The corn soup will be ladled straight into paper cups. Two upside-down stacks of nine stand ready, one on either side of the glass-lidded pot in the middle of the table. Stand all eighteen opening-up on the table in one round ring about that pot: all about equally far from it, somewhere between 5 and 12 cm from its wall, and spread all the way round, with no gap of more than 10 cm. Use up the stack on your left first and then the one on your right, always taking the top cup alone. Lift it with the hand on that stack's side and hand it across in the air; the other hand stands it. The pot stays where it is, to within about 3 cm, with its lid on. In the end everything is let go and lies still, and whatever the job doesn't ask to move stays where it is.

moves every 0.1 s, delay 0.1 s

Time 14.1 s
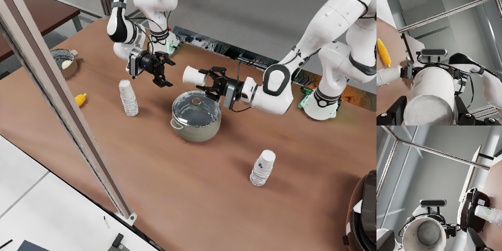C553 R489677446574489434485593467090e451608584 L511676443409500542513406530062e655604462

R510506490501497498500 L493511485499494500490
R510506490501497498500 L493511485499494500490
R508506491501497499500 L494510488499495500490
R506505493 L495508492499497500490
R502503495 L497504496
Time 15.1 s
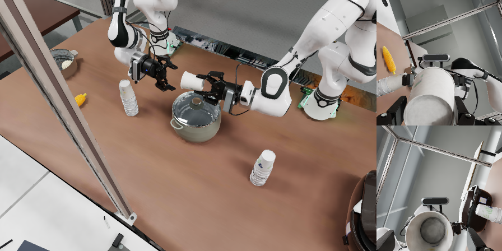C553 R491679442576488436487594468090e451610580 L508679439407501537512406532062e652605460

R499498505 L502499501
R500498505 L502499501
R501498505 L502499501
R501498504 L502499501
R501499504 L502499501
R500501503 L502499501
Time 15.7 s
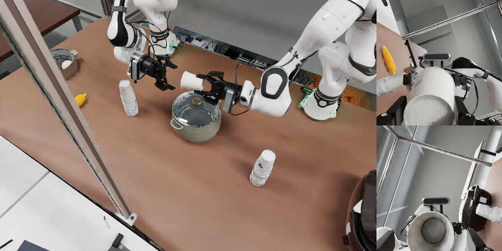C553 R491678443576488436487594467090e451610580 L508679439407501537512406531062e652605460

R500502503 L502499500
R499502503 L502499500
R500502502 L502499500
L502499500
L502499500
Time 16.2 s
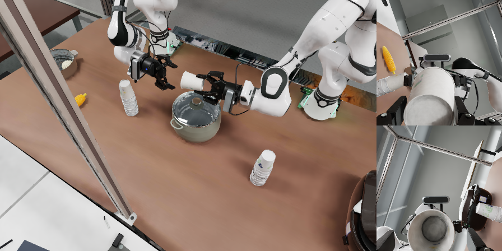C553 R491678444576489436487594468090e451610581 L508679439407501537512406532062e653605460

L502499500
L502499501
L502500501
hold
R505499496 L502501501
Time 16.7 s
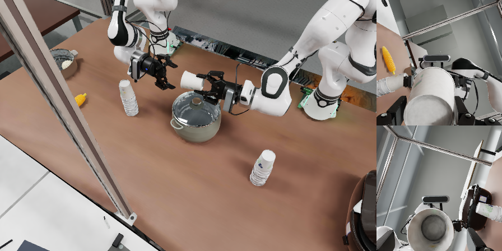C553 R491678444576489436487594468090e451610581 L508679439407501537512406532061e653605460

R512498494
R517497491
R520495488
R520495485
R519495483
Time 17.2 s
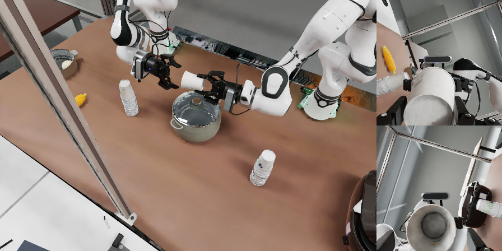C553 R496678444577490437487594468090e452609581 L509679439407501537512406532061e653605461

R517496483499503499500
R516497483499503499500
R511499484
R507499485
R503500486
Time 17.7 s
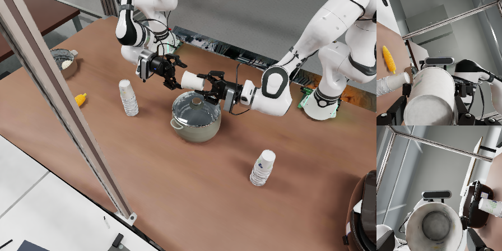C553 R501677443577490437487594469090e453609581 L509679439407501537512406532061e653605461

R501500486
R501500486
R501500486
R502501488
R502503490
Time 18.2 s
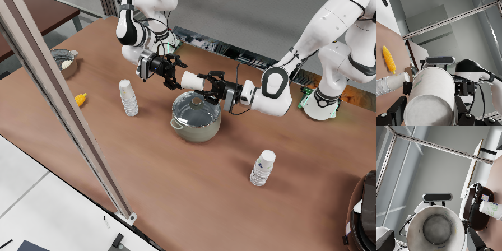C553 R501676441576489436487594468090e453610580 L509679439407501537512406532061e653605461

R501504493
R499504495
R499502498
hold
R500497502
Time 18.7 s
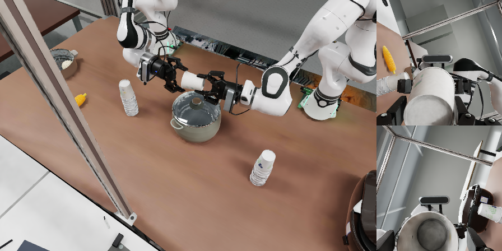C553 R502678439576489435486594468090e453611578 L509679439407501537512406532061e653605461

R500497503
R500497503
R500497503
R500497503
R500497503
R500497503
R500498503
R500498503
R499498503
R499499503
R499500503
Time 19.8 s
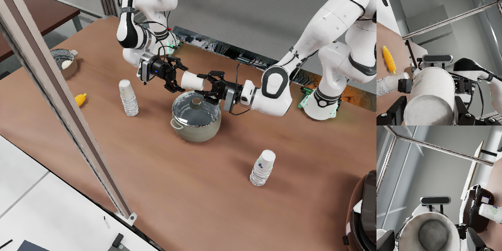C553 R502677439576488436487594468090e453611578 L509679439407501537512406532061e653605461

R500501503
R500501503
R500501503
R500501502
R500500502500500500460
R500500501500500500460
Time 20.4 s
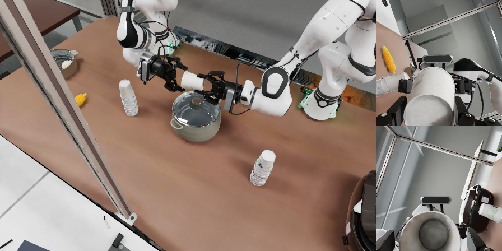C553 R502677439576489436487594468088e453611579 L509679439407501537512406532061e653605461

R500500500500500500460
R500500500500500500460
R500500499500500500460
R500500499500500500460
L500500500500500500528
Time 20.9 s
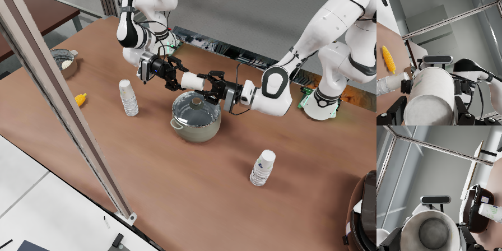C553 R502677440576489436487594468075e453610579 L509679439407501537512406531061e653605461

L500500500500500500528
R491500503 L508500496500500500528
R483500506 L516500493500500500520
R468508502499497506490 L535503482499500497506
R457517498499493512490 L553505474497501494500
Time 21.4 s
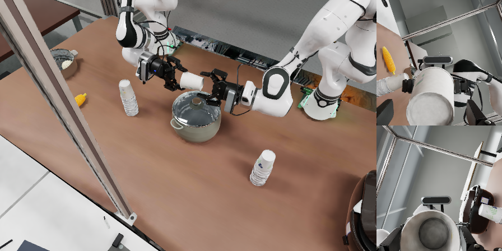C553 R499678440575489435486594468075e452611579 L511679437407500536512406531089e655604461

R458524492498489520490 L562508468493502486500
R464526483498487526490 L564509466489503480500
R474529476498485529490 L559509467486503475500
R480533470498484531490 L553510468485503472500
R482537467498484532490 L548512468484502471500
